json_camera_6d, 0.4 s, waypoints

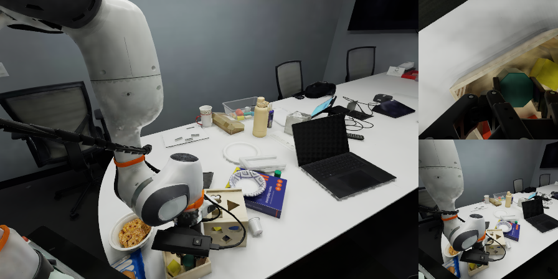R -61 366 560, -1 95 31, -99 -6 15, 37. Camera 646, -5 -86 -51
{"arm": {"position": [-0.061, 0.366, 0.560], "rotation": [-0.158, 0.306, -0.939, -0.987, -0.059, 0.147], "gripper": 0.037}}

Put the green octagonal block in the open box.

{"arm": {"position": [-0.054, 0.366, 0.563], "rotation": [-0.182, 0.318, -0.931, -0.983, -0.053, 0.174], "gripper": 0.000}}
